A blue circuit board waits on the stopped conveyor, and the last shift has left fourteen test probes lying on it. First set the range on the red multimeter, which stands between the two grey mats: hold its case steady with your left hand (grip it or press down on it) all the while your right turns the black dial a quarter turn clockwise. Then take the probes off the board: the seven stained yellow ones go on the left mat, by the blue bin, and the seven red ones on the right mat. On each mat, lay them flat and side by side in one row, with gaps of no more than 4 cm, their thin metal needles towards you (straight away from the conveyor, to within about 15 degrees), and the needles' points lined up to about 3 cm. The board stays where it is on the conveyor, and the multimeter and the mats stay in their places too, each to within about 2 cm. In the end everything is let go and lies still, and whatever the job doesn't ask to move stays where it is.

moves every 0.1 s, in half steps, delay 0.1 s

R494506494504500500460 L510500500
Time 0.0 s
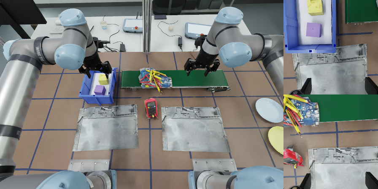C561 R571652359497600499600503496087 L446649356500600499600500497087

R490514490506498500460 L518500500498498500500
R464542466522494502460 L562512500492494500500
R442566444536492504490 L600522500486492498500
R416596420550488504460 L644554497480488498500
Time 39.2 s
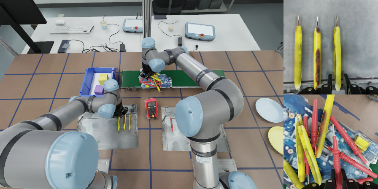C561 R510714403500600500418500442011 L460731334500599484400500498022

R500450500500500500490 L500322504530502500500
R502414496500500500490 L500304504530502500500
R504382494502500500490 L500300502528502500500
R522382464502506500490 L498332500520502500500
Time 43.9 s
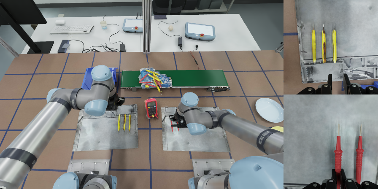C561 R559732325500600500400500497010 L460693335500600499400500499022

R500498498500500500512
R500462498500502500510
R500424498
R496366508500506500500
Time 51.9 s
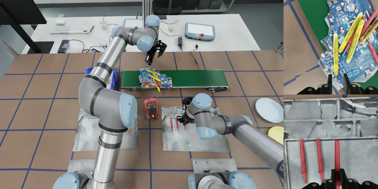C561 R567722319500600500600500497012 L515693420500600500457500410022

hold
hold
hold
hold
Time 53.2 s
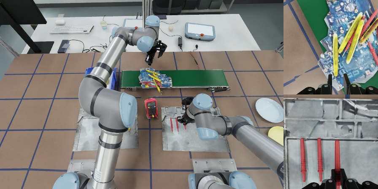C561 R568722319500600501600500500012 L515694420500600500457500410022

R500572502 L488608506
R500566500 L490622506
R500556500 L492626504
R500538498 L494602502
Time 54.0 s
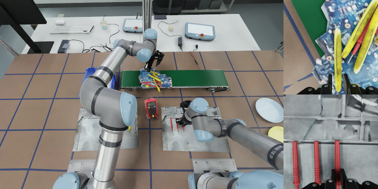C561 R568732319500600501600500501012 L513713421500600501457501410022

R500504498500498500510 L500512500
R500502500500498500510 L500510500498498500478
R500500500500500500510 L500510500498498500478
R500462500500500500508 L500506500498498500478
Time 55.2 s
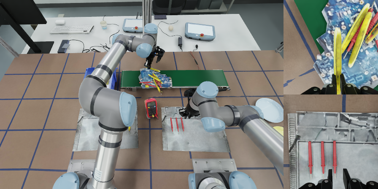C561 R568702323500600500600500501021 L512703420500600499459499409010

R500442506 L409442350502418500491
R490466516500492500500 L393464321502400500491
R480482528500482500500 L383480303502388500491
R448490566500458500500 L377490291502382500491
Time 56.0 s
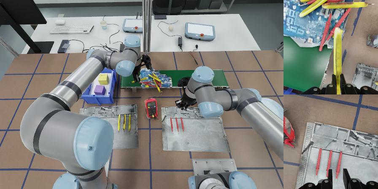C561 R559693335500600499597500524021 L488694379500600500538500408009

R347500687502394500500 L373528283502376498491
R343500691500394500500 L373564285502376498491
R343502691500392500500 L373596285502378500491
R347502685500396500500 L377624291502380500491
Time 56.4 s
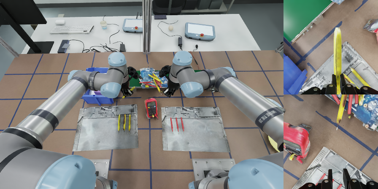C561 R542693358500600500577500563021 L472697353500600500579500439009

R353502679500398500500 L381642295500382500491
R375502651500418500500 L399632324500402500491
R397502623500436500500 L415618352500422500491
R428500582500458500500 L441584396502448500491
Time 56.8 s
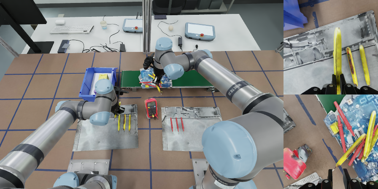C561 R525693379500600500545500589021 L458712329500600500599500483009

R454500552500474500500 L462554432502470500491
R474500528500486500500 L480530460502484500491
R486498514500494500500 L490514478502492500491
R492498506 L496506488
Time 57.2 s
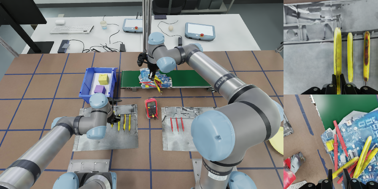C561 R518693387500600500532500595021 L452721319500600500600500500009

R496498502 L498502494
hold
hold
hold
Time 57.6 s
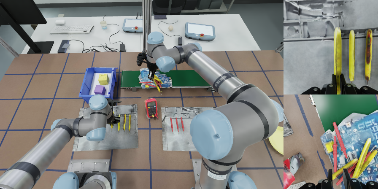C561 R517693388500600500532500595021 L452721318500600501600500501009

hold
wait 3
R498516502500500500493 L500516502
R498534502500500500493 L500530504
R496574502500500500493 L500554504498498500491
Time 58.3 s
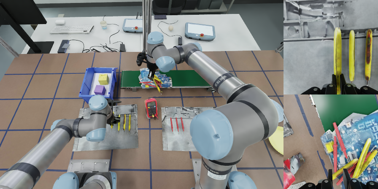C561 R517694388500600500532500595021 L452722319500600501600500501009

R494610502 L500574504
R496622502 L500568502
R496622500 L500556500
R498596500 L500538500
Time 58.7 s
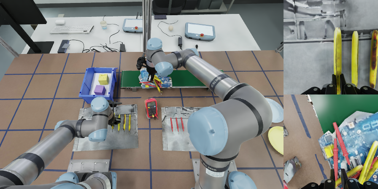C561 R517704388500600500532500595014 L452729319500600501600500502009

R500570498 L500522498
R500544498 L500512498
R500526498 L500506498
R500514500 L500504498500498500514
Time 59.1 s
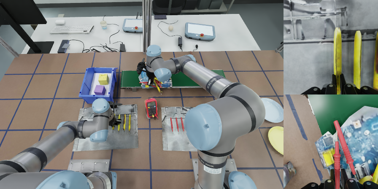C561 R516714388500600500532500595014 L452732319500600500600500502009

R500508500 L500504500500498500513
R500504500500500500485 L500502500500498500513
R500502500500500500485 L500498500500498500513
R500500500500500500485 L500462500500500500508
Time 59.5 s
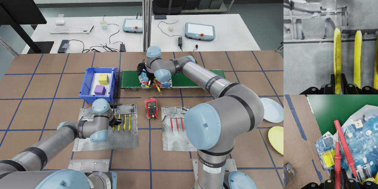C561 R516715388500600500532500595014 L452732319500600500600500503018

R500498500 L500426500
R500470500500500500489 L500368510500502500500
R500444500500500500489 L500322516500504500500
R504406498500498500489 L500302524
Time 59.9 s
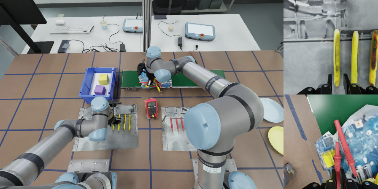C561 R516715388500600500532500595011 L452725319500600500600500503022

R506370496 L500296526
R530372470500478500490 L502328526500506500500
R552382446500460500490 L506362522500510500500
R590414406502424500490 L526408544500534500500
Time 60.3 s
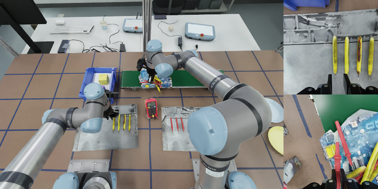C561 R518701386500600499528500596011 L452700323500600500600500501022

R619444373502394500490 L548442566500556500500
R643468347502370500490 L581468606500590500500
R655482333502356500490 L609484637500614500500
R663506325502348500490 L631492663500632500500
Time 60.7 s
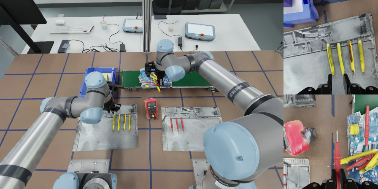C561 R530694373500600500490500600011 L457694330500600500598500480022

R665528321502344500490 L645496679500644500500
R669566317502340500490 L653498687500650500500
R671600313502336500490 L655500691500652500500
R669628315502338498490 L657502691500654500500
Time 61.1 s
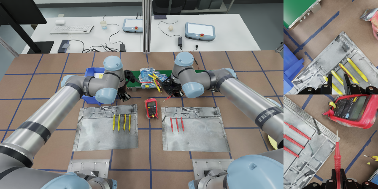C561 R549697353500600500435500576011 L473693351500600500571500430022

R669646315502338498490 L657502691500654500500
R649640335502360498490 L657502693500654500500
R629630355502384498490 L657502693500654500500
R595598392502416498490 L655502689500652500500
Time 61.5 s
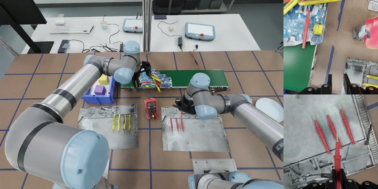C561 R567711335500600501404500529011 L491693375500600500515500401022

R562566426500446500490 L651500685500650500500
R534536458500472500490 L633500661500628500500
R518518478500486500490 L615500639500608500500
R508508490500494500490 L582500600500574500500
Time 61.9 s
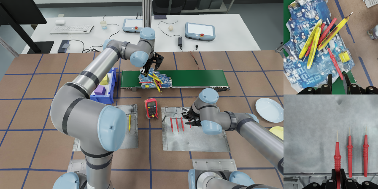C561 R576721324500600501400500501011 L511693399500600500450500413022

R504502496 L556500568500548500500
L534500538500526500500
L518500520500514500500
L510498510500506500500
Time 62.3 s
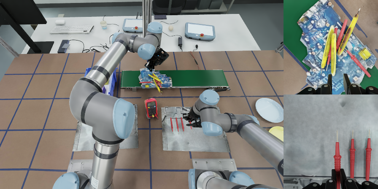C561 R577721323500600501400500499011 L517693407500600500435500424022

L504498504
hold
hold
hold
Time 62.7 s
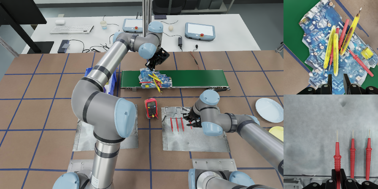C561 R577721323500600501400500499011 L518693408500600500434500425022

R500516500 L510498492
R500530500 L518500484
R500554498 L540500462
R498572498 L560500444
R498568498 L574506432
R498556498 L582514426
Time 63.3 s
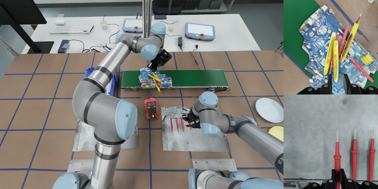C561 R577726323500600501400500499011 L522694404499600500433499426022

R500538498 L566538438
R500522498 L550560454
R500512498 L530576470
R500506498 L516586482
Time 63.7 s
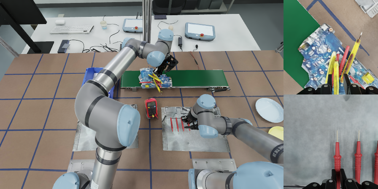C561 R577731323500600501400500499011 L531699396500600500433500426022

R500506498500500500514 L508584490
R500504500500500500511 L504580494
R500502500500500500511 L502560496
R500498500500500500511 L500542498
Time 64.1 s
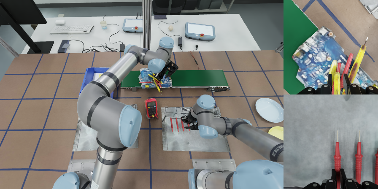C561 R577732323500600501400500499012 L532707395500600500433500426022

R500462500500500500509 L500526498
R500426500 L500516498
R500368504 L500510498
R500324506498500500500 L500506498
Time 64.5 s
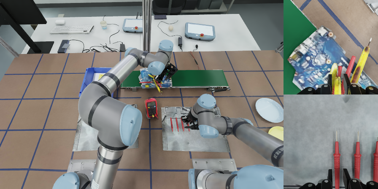C561 R577729323500600501400500499021 L532711395500600500433500426022

R498304508 L500504500498500500478
R498300508 L500502500500500500478
R498330506 L500500500500502500478
R498364504
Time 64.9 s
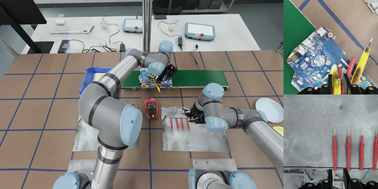C561 R577707324500600500400500499021 L532712395500600500433500425017

R500408502 L500474502500502498488
R500442500 L500452502500500498491
R500468500 L496418498500500500491
R500482500 L492388496500500500491
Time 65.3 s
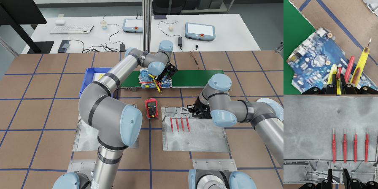C561 R577694324500600500400500499021 L532710394500600499433499426009

R498490504 L468388472502506500491
R496492506500498500500 L442398450502512500491
R474494534500490500494 L402424414504524500491
R454498560500482500494 L369452383506534500491
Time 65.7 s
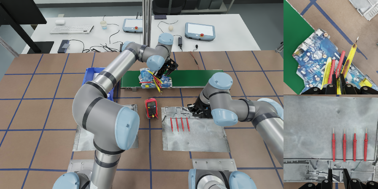C561 R576693325500600500400500499021 L528697391500600500431500428009

R423500604500472500494 L345472361508540500491
R397500643500464500490 L331484347508546500491
R377500669500458500500 L323492337508548502491
R365502685500454500500 L319496333508550502491
